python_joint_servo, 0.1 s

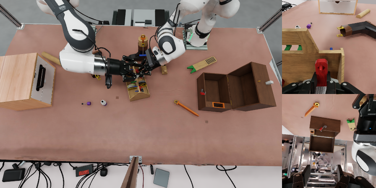R joints 19 19 17 -103 81 129 62, 516 26 374, -8 93 -35, -99 -11 -5, 58. L joints -39 22 -11 -126 -131 155 153, 384 9 121, 19 -79 -59, -97 -24 0, 22. Camera 836 32 936, -32 -1 -95, -2 100 0
right.servo_j([0.324, 0.324, 0.300, -1.805, 1.412, 2.245, 1.078])
right.gripper.move(0.058)
left.servo_j([-0.680, 0.375, -0.189, -2.200, -2.285, 2.708, 2.671])
left.gripper.move(0.022)

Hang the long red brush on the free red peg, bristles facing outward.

right.gripper.move(0.059)
left.servo_j([-0.691, 0.381, -0.182, -2.191, -2.292, 2.709, 2.674])
left.gripper.move(0.000)
